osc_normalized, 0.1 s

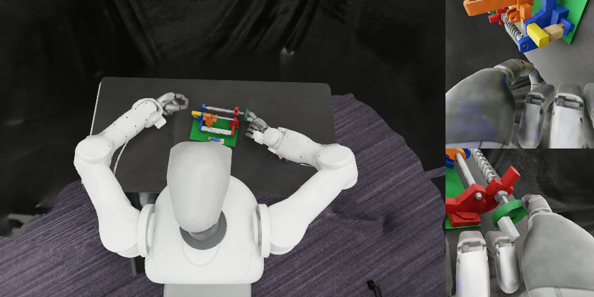R 508 -180 76, 65 76 2, -4 1 100, 55, tips -45 -68 200, -43 -134 199, -17 -77 100, 3 -78 93, 23 -84 83. L 563 92 95, -7 -87 -49, 84 22 -50, 0, tips -37 90 189, -37 96 189, -20 75 101, 1 77 96, 18 80 85. Camera -9 -42 1240, 30 -2 -95, -2 -100 1

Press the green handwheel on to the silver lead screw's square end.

[0.000, 0.000, 0.000, 0.000, 0.000, 0.000, 0.77, 0.000, 0.000, 0.000, 0.000, 0.000, 0.000, 0.000, 0.000, 0.000, 0.000, 0.000, 0.000, 0.000, 0.000, 0.000, -0.003, -0.027, -0.012, 0.008, 0.015, -0.014, 1.00, 0.000, 0.000, 0.000, 0.000, 0.000, 0.000, 0.000, 0.000, 0.000, 0.000, 0.000, 0.000, 0.000, 0.000, 0.000]
